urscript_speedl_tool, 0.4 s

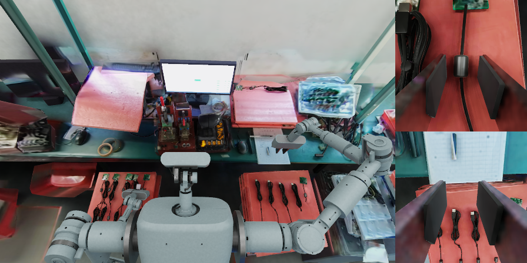R 495 1212 654, 0 99 13, 100 0 -5, 33. L -395 1569 533, 4 87 49, 100 0 -9, 35. Camera 1389, 0 84 55, 100 0 0

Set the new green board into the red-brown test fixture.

speedl(in_tool([0.000, 0.000, 0.000, 0.00, 0.00, 0.00]), a=5) # right
rq_move(161) # right
speedl(in_tool([0.000, -0.001, 0.000, 0.00, -0.01, 0.00]), a=5) # left
rq_move(255) # left
